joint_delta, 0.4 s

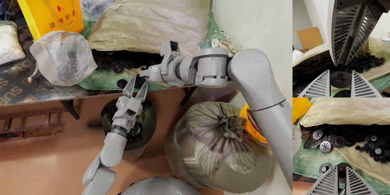R joints -2 3 -25 -61 67 -59 -39, 726 78 92, 53 35 -77, 15 -93 -32, 14. L joints 35 22 35 -61 -10 -23 4, 724 92 55, 92 -38 -5, -37 -87 -31, 43. Camera 340 158 601, 47 -14 -87, -10 -99 10

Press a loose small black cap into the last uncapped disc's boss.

R501502489503492503502496 L500500500500500500500489
